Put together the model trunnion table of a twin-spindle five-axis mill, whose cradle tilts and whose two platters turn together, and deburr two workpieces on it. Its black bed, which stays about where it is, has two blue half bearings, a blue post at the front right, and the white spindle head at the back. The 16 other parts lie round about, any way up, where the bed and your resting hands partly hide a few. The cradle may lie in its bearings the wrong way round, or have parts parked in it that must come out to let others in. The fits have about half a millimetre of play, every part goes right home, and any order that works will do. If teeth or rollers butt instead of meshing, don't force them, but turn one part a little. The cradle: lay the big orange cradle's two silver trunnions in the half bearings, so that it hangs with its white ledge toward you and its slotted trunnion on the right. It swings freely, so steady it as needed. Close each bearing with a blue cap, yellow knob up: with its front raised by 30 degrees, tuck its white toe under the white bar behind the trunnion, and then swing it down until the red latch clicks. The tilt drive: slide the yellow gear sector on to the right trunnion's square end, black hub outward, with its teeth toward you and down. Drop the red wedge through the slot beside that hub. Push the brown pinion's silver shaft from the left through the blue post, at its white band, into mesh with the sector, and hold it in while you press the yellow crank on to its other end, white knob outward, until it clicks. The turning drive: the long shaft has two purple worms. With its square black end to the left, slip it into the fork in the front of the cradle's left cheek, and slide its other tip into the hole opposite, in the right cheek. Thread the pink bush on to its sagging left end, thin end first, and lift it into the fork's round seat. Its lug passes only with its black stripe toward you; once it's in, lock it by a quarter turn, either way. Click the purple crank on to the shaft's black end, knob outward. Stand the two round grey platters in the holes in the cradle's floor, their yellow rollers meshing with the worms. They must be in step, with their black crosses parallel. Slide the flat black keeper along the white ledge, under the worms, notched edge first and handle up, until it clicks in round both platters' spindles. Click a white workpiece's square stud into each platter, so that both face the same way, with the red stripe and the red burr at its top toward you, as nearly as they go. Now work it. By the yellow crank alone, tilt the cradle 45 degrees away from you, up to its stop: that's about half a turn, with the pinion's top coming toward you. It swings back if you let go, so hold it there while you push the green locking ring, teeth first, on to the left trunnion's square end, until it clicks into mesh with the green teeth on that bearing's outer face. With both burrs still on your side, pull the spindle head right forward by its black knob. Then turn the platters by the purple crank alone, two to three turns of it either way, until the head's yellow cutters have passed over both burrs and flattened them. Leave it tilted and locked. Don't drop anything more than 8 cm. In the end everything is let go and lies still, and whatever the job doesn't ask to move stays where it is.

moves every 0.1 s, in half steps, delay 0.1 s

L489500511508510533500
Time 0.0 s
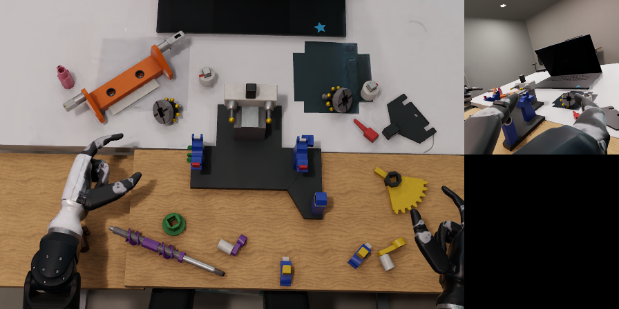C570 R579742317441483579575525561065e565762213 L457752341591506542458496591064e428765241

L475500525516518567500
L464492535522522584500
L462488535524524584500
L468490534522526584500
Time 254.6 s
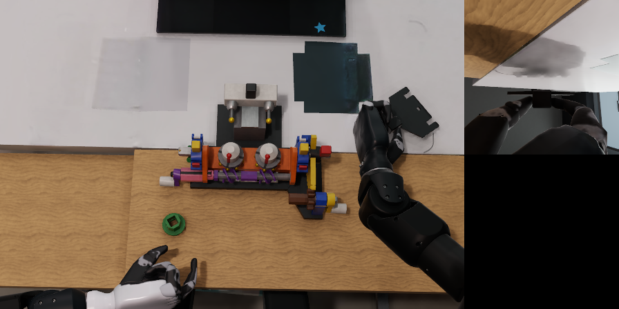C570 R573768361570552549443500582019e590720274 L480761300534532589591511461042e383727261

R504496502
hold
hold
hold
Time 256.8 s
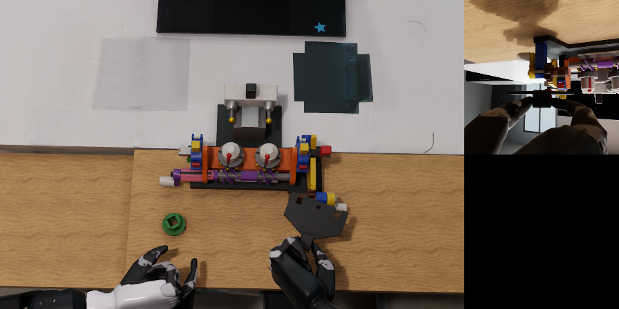C570 R528750302531549582406502534019e599725262 L480761300534532589591511461042e383727261

R416572486496480502490
R421576493498482502490
R421578493498482502490
R439570493498486502490
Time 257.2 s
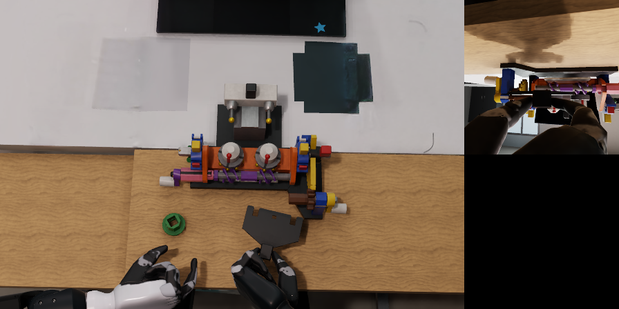C570 R514763301520549585402502522019e590734262 L480761300534532589591511461042e383727261

R457564491498490502490
R477548493498496502490
R489538491
R491520493
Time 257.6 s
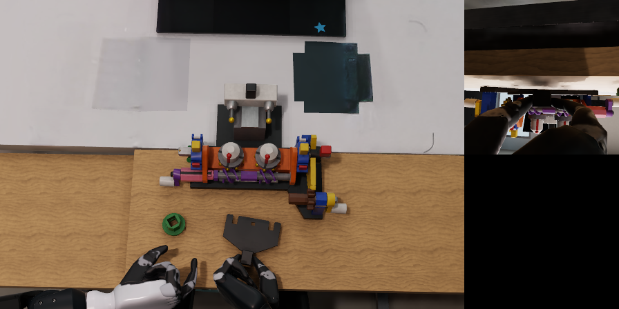C570 R508774301516550585402503517019e585739261 L480761300534532589591511461042e383727261

R491508493
R491502495
R491502495
R491500495
R491500495
R493500495
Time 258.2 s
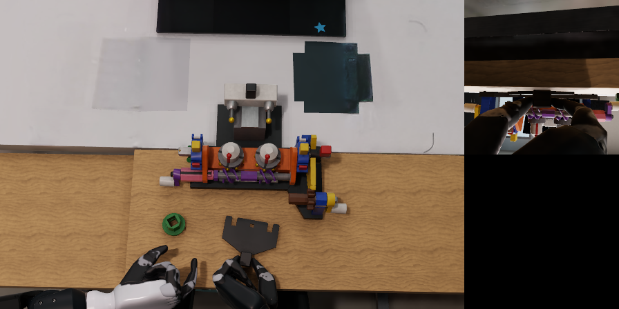C570 R507776301516550585401502517019e585740260 L480761300534532589591511461042e383727261

R496500497
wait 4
R500502500
hold
R502504500500500500523
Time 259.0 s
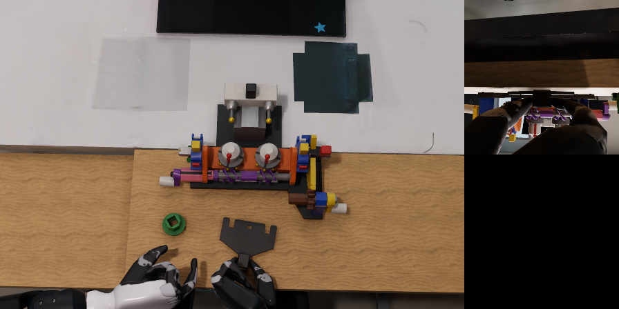C570 R506776300515550585401501516019e585740260 L480761300534532589591511461042e383727261

R502502500500500500523
R502502500500500500513
R502500502500500500505
hold
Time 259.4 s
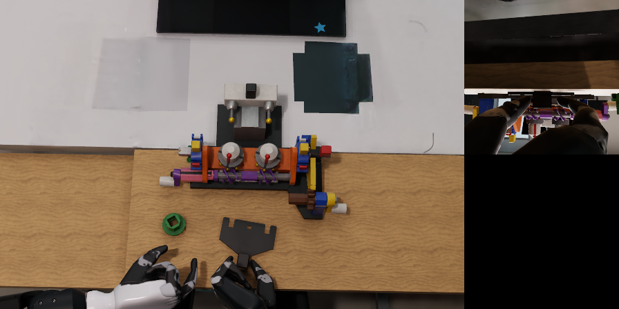C570 R506776300514550585401501516031e585740260 L480761300534532589591511461042e383727261

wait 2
R504478500
R508454499
R545448507492512515500 L554514497494486499496
R583452518485520528500 L606528495490470497500
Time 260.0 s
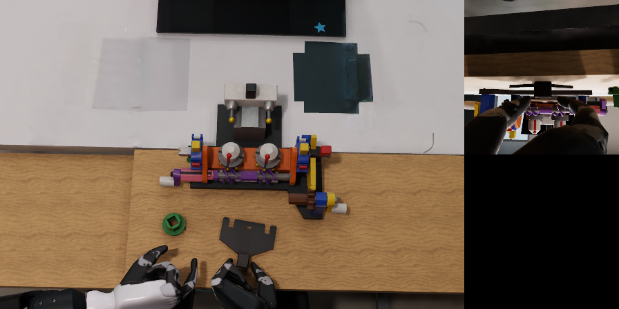C570 R507772299513553584401499516032e587738259 L480762301531532589592512463042e386730262

R618466522478528537500 L645530482487470494491
R636476524473532542500 L648532478487472492492
R632484526469536546500 L599536486491484493500
R627488531470540548500e574468414 L553546490493494495500
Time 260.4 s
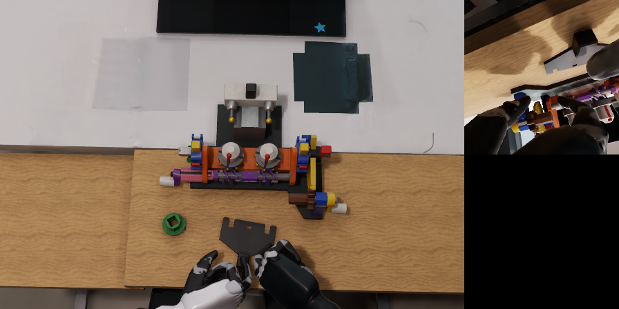C570 R525764303508570571410474535032e603730252 L503768301513538592598508483036e407748263

R611496533468542552500e552488415 L512534499
R604504530463544559500 L502516500
R594508529461544559500 L504500498
R587504534463544557500e512510446 L504498498
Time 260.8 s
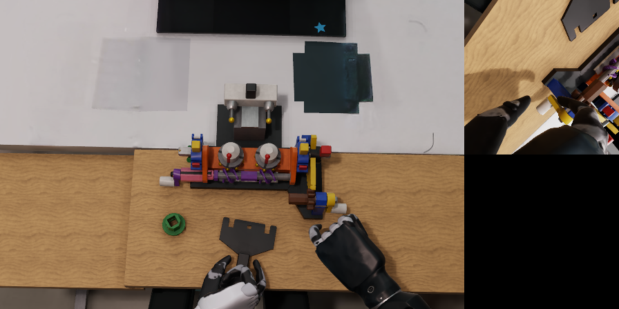C570 R543762309491586550439455566032e613727239 L506773301510540591599508486036e413753261

R563500539465544559500e492532455
R542504533463544563500
R504510530467536558500
R482510532470532554500
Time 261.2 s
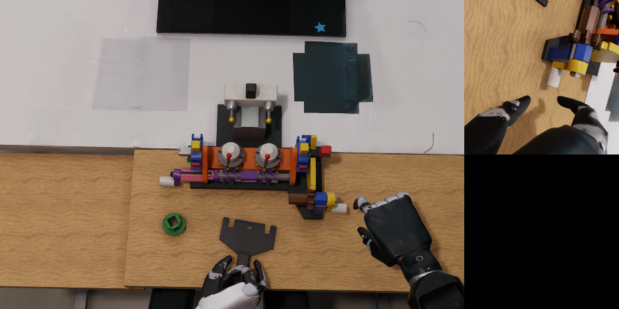C570 R555762317466588534483459589032e612730233 L507773300510540591599507486036e413753261

R469518528482520534500e444562505
R466528520492508515500e444558503
R472524505497502508500
R484514498
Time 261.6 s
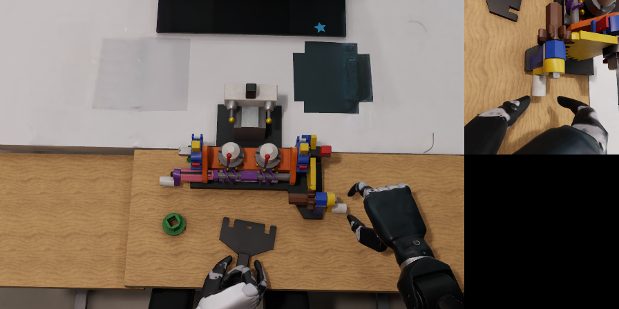C570 R551765322453583531502466594032e604739234 L507773300511540591599507485036e413753261

R494504499
hold
hold
hold
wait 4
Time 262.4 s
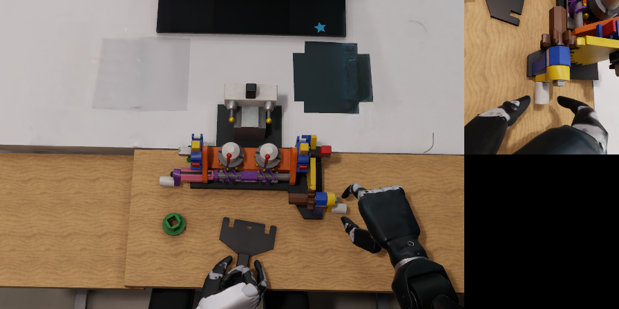C570 R550766322452583530502467594032e602741234 L507773300511540591599507485036e413753261

R494508501 L498512502
R490516503 L498522504
R489516507 L498524502
R491510509 L500518502498500502500
R493502507500500500465e482516498 L500510500498502500467
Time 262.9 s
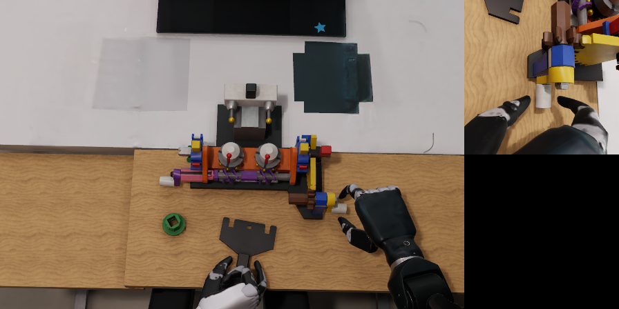C570 R549769323452583529502468595032e601742234 L507776301511540591599507485036e413753260

R497496504500498500465e485514496 L500504502498500500467
R496496502500500502489 L498502502500500502486
R498498500500500502488 L496502502500500502486
R498498500500500502488 L498502502500500500486
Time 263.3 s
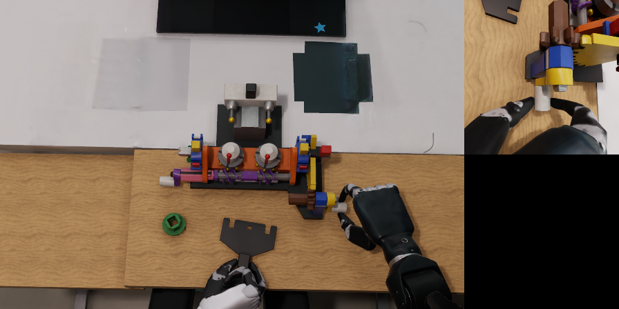C570 R548769323453583529502468595016e599744234 L507776300512540591598507484019e413753260

L497488504500498502490
L495478507
L497478504
L497478506
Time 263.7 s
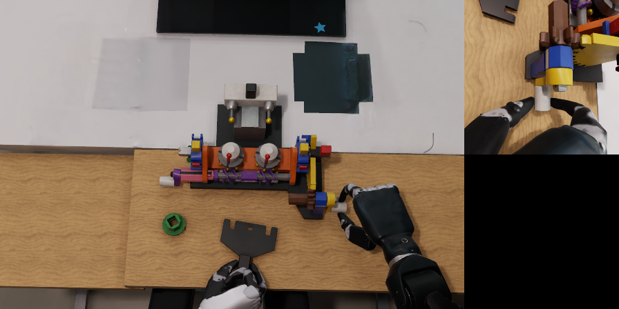C570 R548769323453583529502468595016e598744234 L508775300512541590598507484019e413753261

Re487512492 L497480506
Re485516492 L497480506
L497480504
L497482504
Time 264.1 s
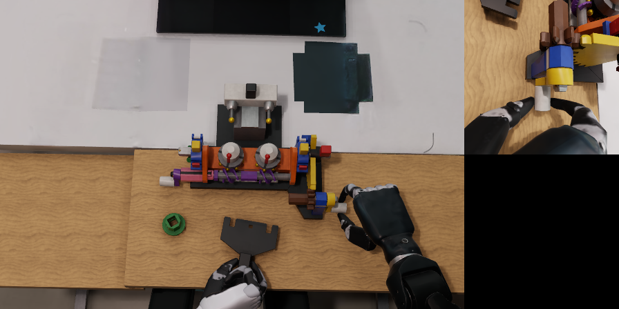C570 R548769323452583529502468595016e597745233 L507772300512541590598507484019e413752262

L497480506
L497484506
Re487512494 L497490506
Re489510493 L497496504e497492512
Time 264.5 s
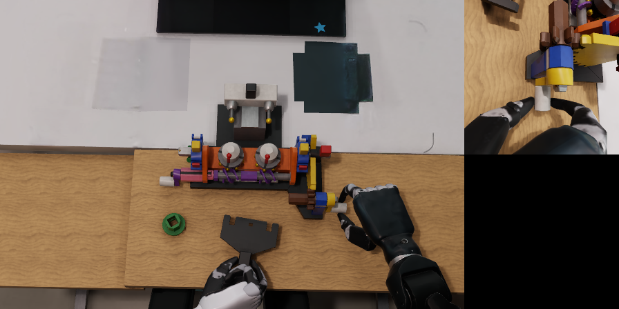C570 R548769323452583529502468595016e597746233 L507769300512541590598507483019e413752263

L497498504e497492512
L497496504
L497498504
L498498502
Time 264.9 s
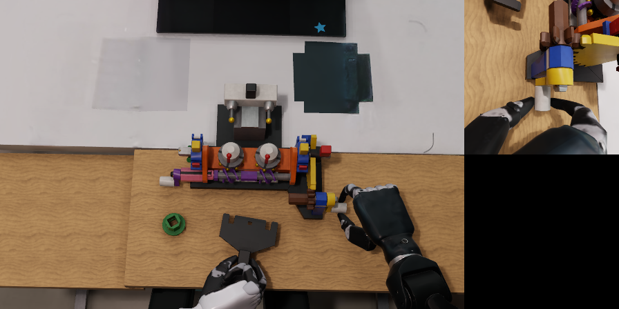C570 R548769323452583529502468595016e596747232 L507769301512540591598508484019e413751264

hold
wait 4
R501498510 L503496508498494498490
R502496520502500500490 L506490513496488498490
R502494518 L507492509498492500490
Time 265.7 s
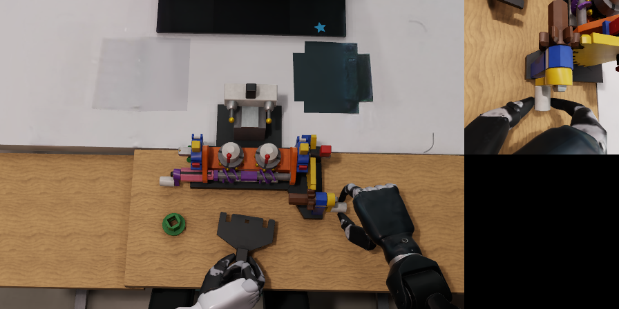C570 R548769324452583529502468595016e595747233 L506769302508541591599508487019e413751265

R502492518 L513488505498496498490
R502490520 L509492507498494500490e518496518
R502490520e488504514 L511490509498492498490e521496520
R500488520e488504514 L513488508500494498490
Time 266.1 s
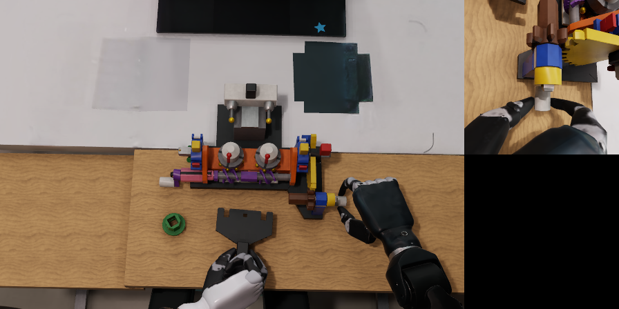C570 R549769326452583529501468595016e595747235 L507767304503543590599508493019e416751266

R500484520 L513488506498494498490
R500484520 L511490507498494498490
R500484518 L511492505498496500490
R499488512 L506496503e510494513
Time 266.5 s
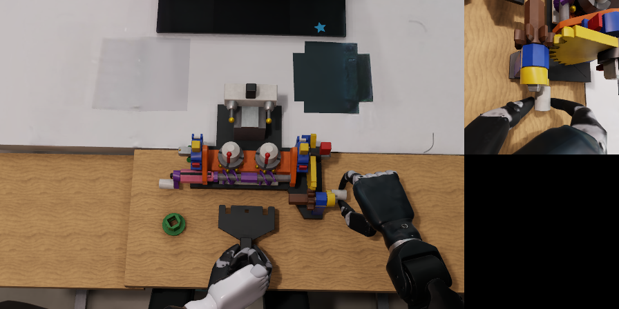C570 R549768329452583529502468595016e593747237 L508766305499545589600507498019e419751268

R499492506 L506496501e505494511
R500494504 L504496500
R500494504
R500494504
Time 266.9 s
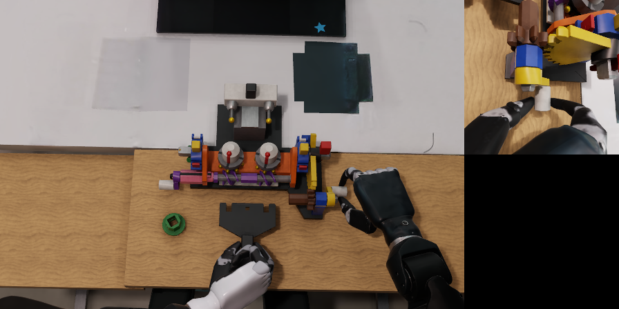C570 R549767330453583529502467595016e593747238 L509765306498545589600507499019e420751270

R500496502
hold
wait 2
L500498516496500498490
L500496534492500499490
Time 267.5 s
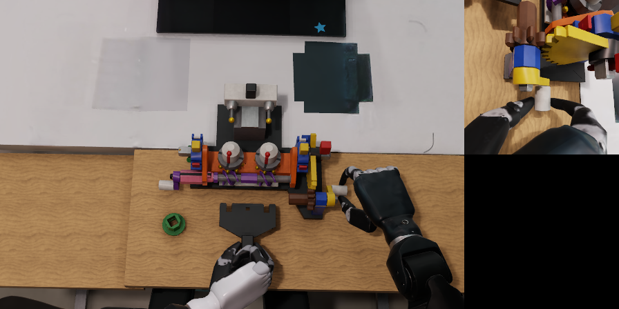C570 R549766330452583529502468595016e593747238 L509765306498546589600507498019e420750270

L500496546
L498498551
L497504543
L496504537
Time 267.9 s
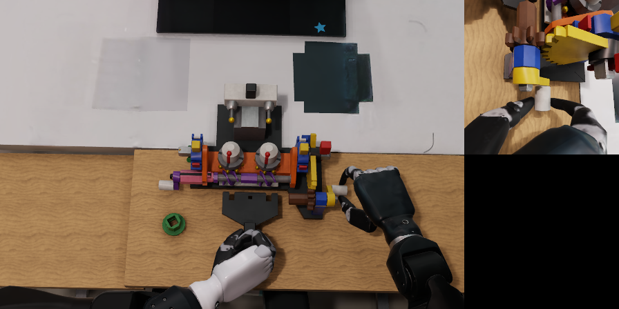C570 R549766330452583529502468595016e593747238 L510766312499549587600506497019e420748273

L497502529
L497502523
L496504519
L498506516
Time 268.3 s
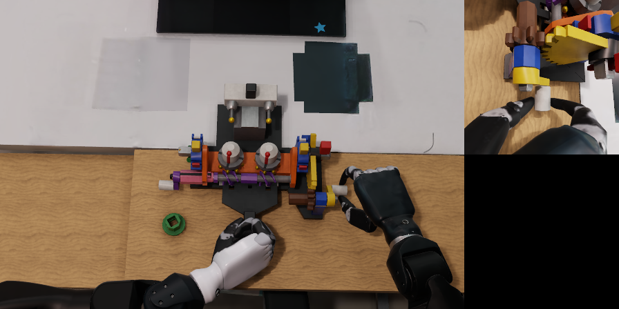C570 R549766330452583529502468595016e593747238 L510766317499548588600506498019e420747275

L495506513
L495506511504500500490
L495506509
L495506509
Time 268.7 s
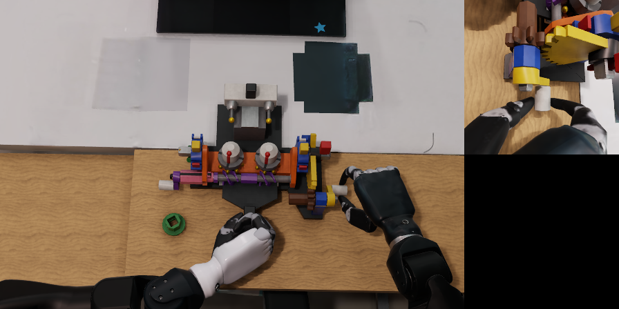C570 R549766330452583529502468595016e593747238 L510766319499547588600505498019e420746275

L497502510
L497502512
L496502515
L496504517
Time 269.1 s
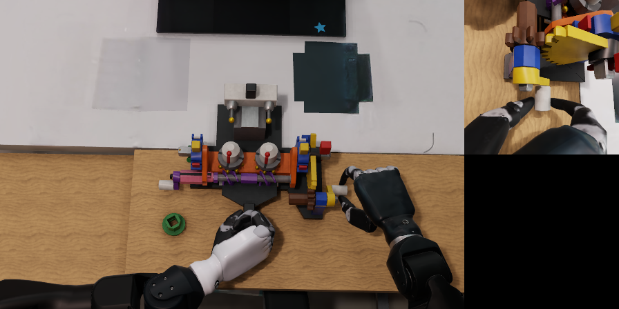C570 R549766330452583529502468595016e593747238 L510767320500546589600505498019e420746275

L495504513
L497504508
L498502504
L498502504
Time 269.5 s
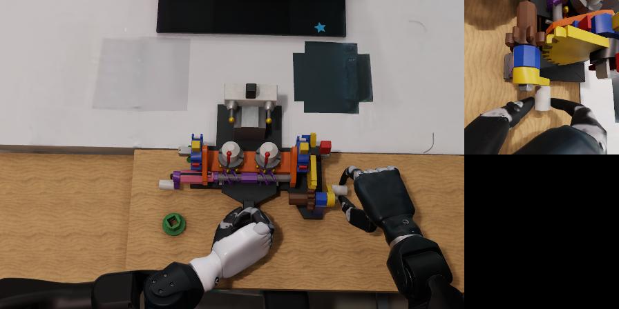C570 R549766330452583529502468595016e593746238 L509767322499546589600506498019e420746276

L497502504
L497502504
L498502504
L498502502
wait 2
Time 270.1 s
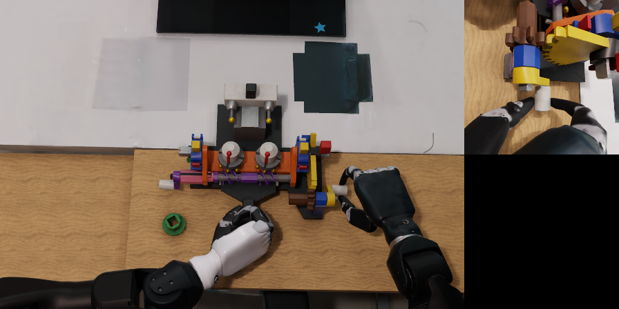C570 R549766330452583529502468595016e593746238 L509767322499546589600506498019e420746276

hold
L500506504504500502490
L501510508510498501490
L500506514510498501490
L500504516508498501490
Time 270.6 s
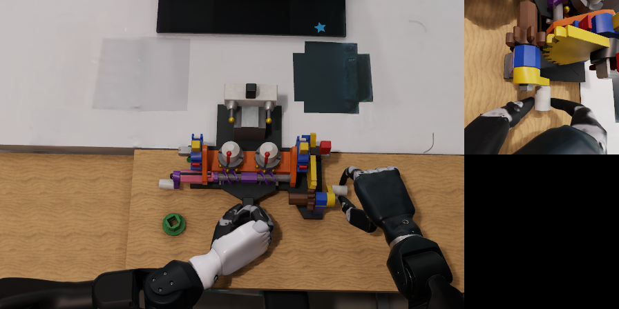C570 R549767330452583529502468595016e593746238 L509768323499543590600506498019e420746276

L497504523506496501490
L495502525504496502490
R500496502 L494500521
R498496504 L495500523504496502490
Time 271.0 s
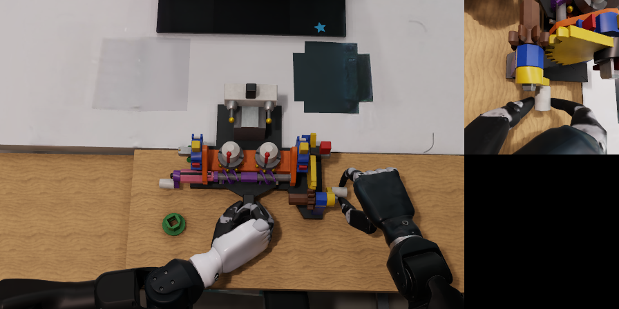C570 R549767330453583529502468595016e593746238 L509768325499540591600506498019e421746276

R498496504 L495500525504496502490
R500496504 L493500523504496502490
R500496504 L493500523504496502490
R500496504 L492500521504496502490
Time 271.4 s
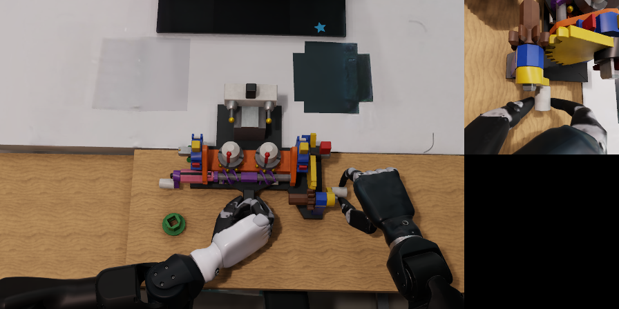C570 R549767330453583529502468595016e593746238 L510768327499539592600505498019e421746276

R500496504 L494500517
R500496502 L494500513
R500496504 L495500511
R500496502 L495500513
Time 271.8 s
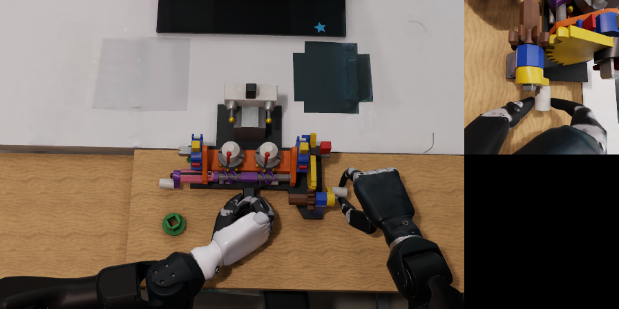C570 R549767330453583529502468595016e593746238 L510768328500539592600505498019e422746277

R498496502 L494500513
L494500513
L494500513
L494500513
L492496515502496502490
L488492520504494502490
L487488524504492502490
L485486526506492501490
L485486526506492501490
L485488524506492501490
L485488526506492501490
L485488526506492501490
L485488526506492501490
L485488526506492501490
L485488526506492501490
L485488526506492501490
L490492515502496502490
L495496507500498502490
L495496507500498502523
L493496509502498502523
L493496509502498502516
R499508494 L497496504502500500505
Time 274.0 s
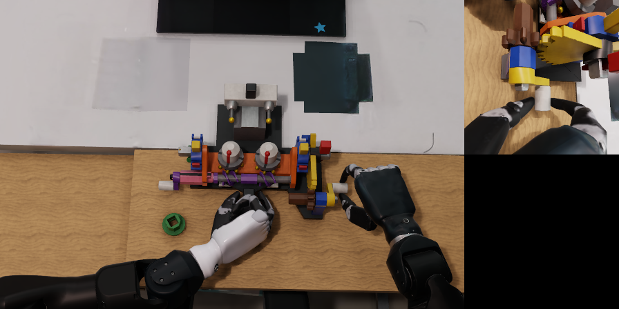C570 R549765331452582531503466594016e593747239 L509768329499539592600506499030e421745277

R499514492 L500496502
R499512492 L500496502
R501510492
R501510494 L500478486
R500506496 L501458472498500500500
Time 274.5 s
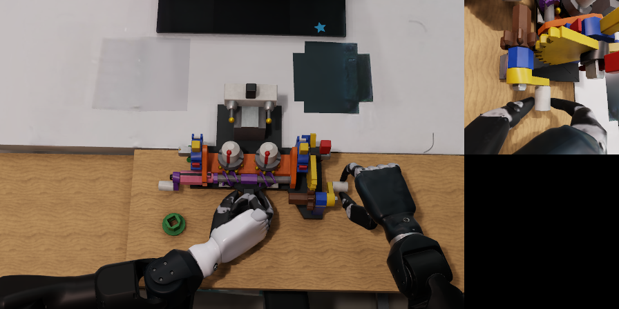C570 R549765331452582531503466594016e593746239 L508768329498539592600506500031e421745277

R499508494 L484460468477494493505
R500506496 L466470472458486487505
R500506496 L442480483441478481507
R500506496 L430488486431474478506
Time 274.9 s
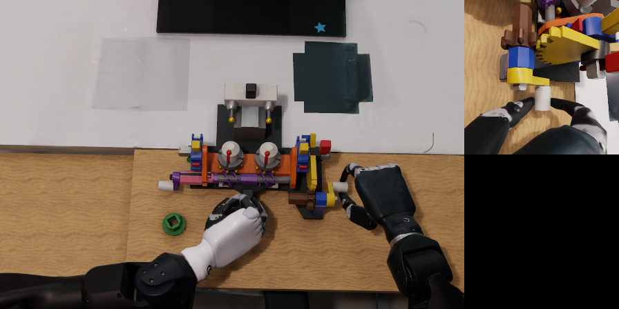C570 R549765331452582531503466594016e593746239 L504762324494558581600501506034e417743277

R500504496 L422492491429470476506
R500504496 L422496491427470477505
R500504498 L421502493425468479500
R500504498 L417504498427468479500
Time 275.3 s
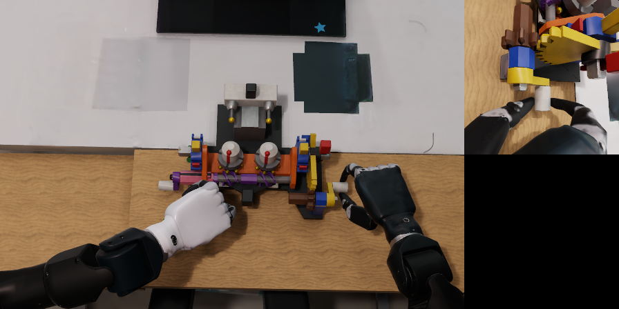C570 R549765331452582531503466594016e593746239 L490762320495593537596494527037e409739277

R500504496 L424510501433470480500
R500504496 L426516503438470483500
R500504498 L454532500461480493500
R500504498 L480544498486490498500
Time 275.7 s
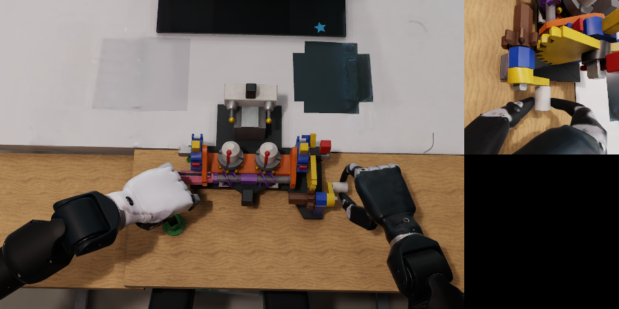C570 R549765331452582531503466594016e593746239 L477763320506600492589498546037e401734275

R500504498 L499534490
R500504498 L505518489
R500504498 L503506496
R500504498 L504504498
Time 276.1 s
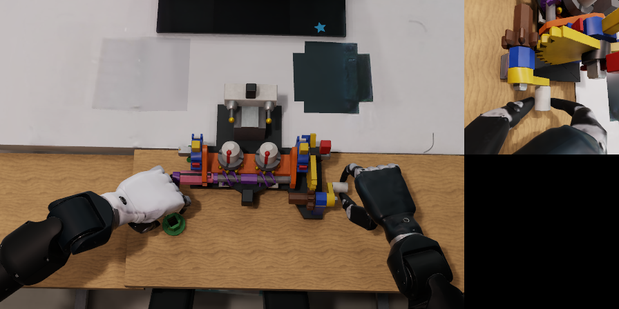C570 R549765331452582531503466594016e593746239 L475768319506599488587501549037e400735273

R500504498 L503504496
R500504498 L503502496
R500504498 L504502498
R500504498
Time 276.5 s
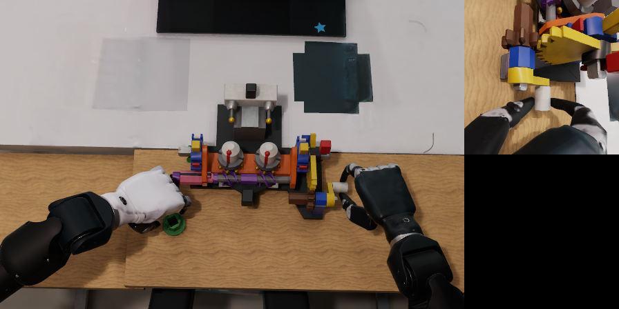C570 R549765331452582531503466594016e593746239 L475768319506599488587501548037e400736273

R500504498
R500504498
hold
L502510498
L501522494
L503522494
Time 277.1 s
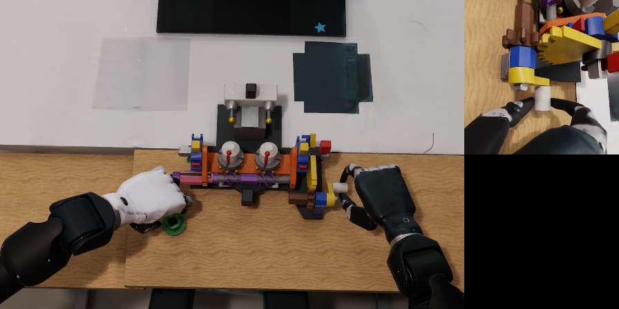C570 R549765331452582531502466594016e593746239 L476769319507599489588500548037e400736272

L505520495
L504510500498502500468
L502504500498502500468
L500500500500500500487
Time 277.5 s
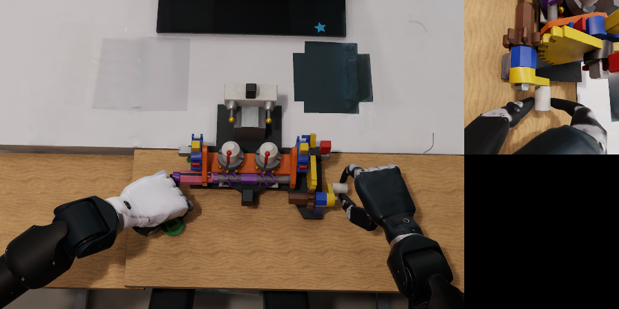C570 R549765331452582531502466594016e593746239 L476772318506599488588500548024e401738272

L500500500500500500489
L500500500500500500489
L500498500500500500489
L500482502
L498466502
L498452504
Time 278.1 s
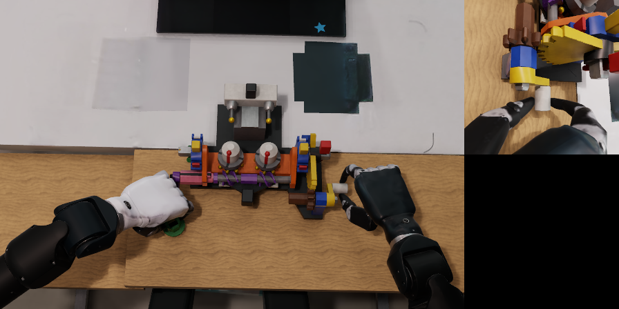C570 R549766331452582530502467594016e593746239 L477771318507599487588500547024e401737272

L497444506
L497460506
L497480504
L496496502
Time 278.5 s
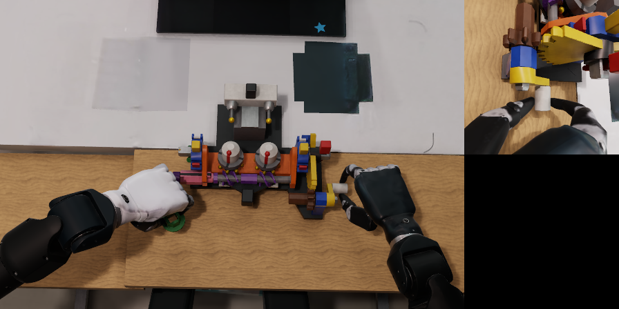C570 R549766331452582530502467594016e593746239 L477763318507599488588499547024e400734275

L496498500
L496498500
L496498500
hold
